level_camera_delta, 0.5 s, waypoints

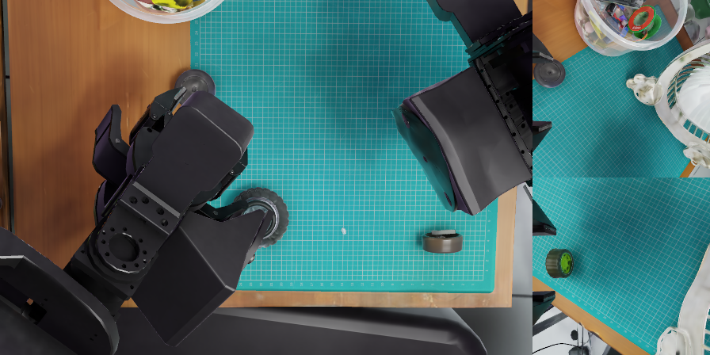R 199 649 -27, 7 99 -12, 88 0 48, 52. L -40 645 -29, 30 83 47, 79 6 -61, 57. Camera 712, 2 99 -12, 100 -2 0

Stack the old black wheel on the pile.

R500500500500500500501 L488513529503486500501
